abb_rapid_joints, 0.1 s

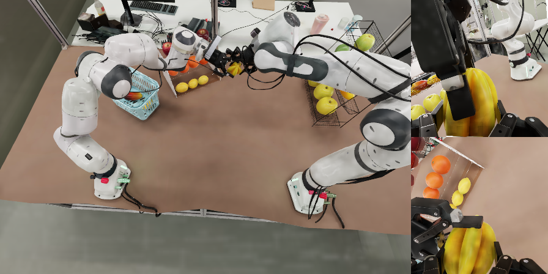R joints 26 -7 13 -121 18 140 53, 464 -106 373, 22 41 -89, -36 -81 -46, 62. L joints -35 34 -4 -84 -80 110 133, 467 -111 356, -39 -89 -26, -83 46 -32, 71. Camera -286 2 1112, 44 2 -90, 7 -100 1
T_ROB_R: MoveAbsJ [25.9,-7.2,12.6,-121.0,17.6,139.8,53.4], vmax, fine, tool0;
T_ROB_R: g_MoveTo 61.6;
T_ROB_L: MoveAbsJ [-35.0,33.6,-3.8,-84.0,-79.6,109.9,133.3], vmax, fine, tool0;
T_ROB_L: g_MoveTo 71.4;

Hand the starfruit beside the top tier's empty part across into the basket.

T_ROB_R: MoveAbsJ [26.0,-7.1,12.9,-120.7,17.5,139.7,53.8], vmax, fine, tool0;
T_ROB_R: g_MoveTo 21.8;
T_ROB_L: MoveAbsJ [-35.4,33.5,-3.5,-83.9,-79.4,109.9,132.6], vmax, fine, tool0;
T_ROB_L: g_MoveTo 31.1;
